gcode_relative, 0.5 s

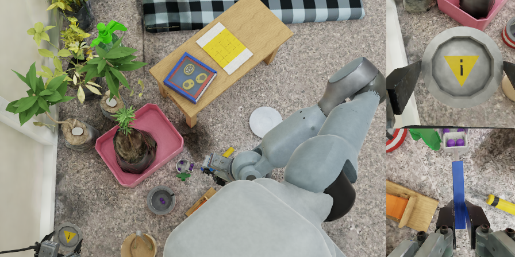R 188 -155 117, 25 15 -96, 50 -87 0, 12. L 316 315 272, 37 -53 -77, -82 -57 -1, 85. Camera 96 18 1436, 19 -16 -97, -65 -76 0

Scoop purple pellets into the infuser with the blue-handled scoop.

T1 G91 G1 X6.6 Y4.2 Z10.5 A-3.5 B6.2 C-0.2 S0.0
T2 G91 G1 X0.0 Y0.0 Z0.0 A0.0 B0.0 C0.0 S75.2
